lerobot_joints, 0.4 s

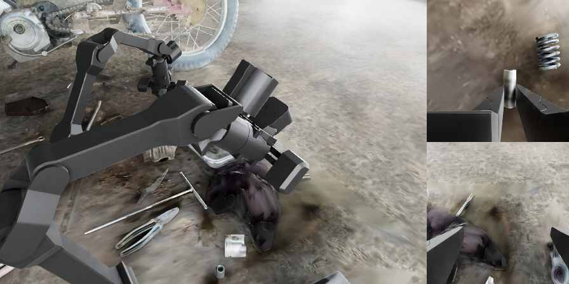R joints 1 71 75 -45 0 1, 356 -241 279, 75 2 -67, 2 -100 -1, 86. L joints 27 127 100 -52 -4 -23, 410 475 30, 13 14 -98, 77 -64 1, 9. Camera 18 -579 673, 40 69 -61, 87 -50 0
{"right_j1.pos": 1.5, "right_j2.pos": 71.3, "right_j3.pos": 74.6, "right_j4.pos": -45.0, "right_j5.pos": -0.3, "right_j6.pos": 0.8, "right_grip.pos": 100, "left_j1.pos": 26.8, "left_j2.pos": 127.2, "left_j3.pos": 99.7, "left_j4.pos": -52.3, "left_j5.pos": -4.0, "left_j6.pos": -23.0, "left_grip.pos": 11}

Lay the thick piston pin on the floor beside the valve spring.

{"right_j1.pos": 1.5, "right_j2.pos": 71.3, "right_j3.pos": 74.6, "right_j4.pos": -45.0, "right_j5.pos": -0.3, "right_j6.pos": 0.8, "right_grip.pos": 100, "left_j1.pos": 26.7, "left_j2.pos": 128.2, "left_j3.pos": 97.8, "left_j4.pos": -49.6, "left_j5.pos": -4.0, "left_j6.pos": -23.1, "left_grip.pos": 27}
